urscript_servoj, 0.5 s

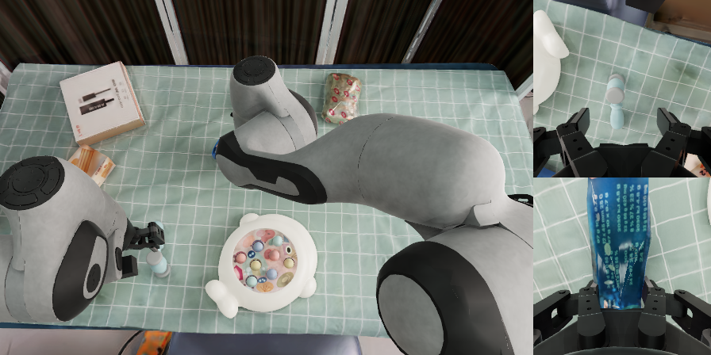R joints 2 44 27 -96 -26 134 102, 614 38 50, 1 0 -100, -96 29 -1, 42. L joints 5 -23 -6 -162 -4 139 122, 352 250 171, 0 0 -100, -28 96 0, 75. Camera 209 -5 865, 40 2 -91, 6 -100 0
servoj([0.0291, 0.7696, 0.4742, -1.6763, -0.4582, 2.3405, 1.7864]) # right
rq_move(130) # right
servoj([0.0918, -0.4086, -0.1047, -2.8357, -0.0654, 2.4308, 2.1215]) # left
rq_move(31) # left

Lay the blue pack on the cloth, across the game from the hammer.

servoj([-0.1040, 0.5528, 0.5414, -1.8892, -0.3770, 2.3351, 1.7037]) # right
rq_move(250) # right
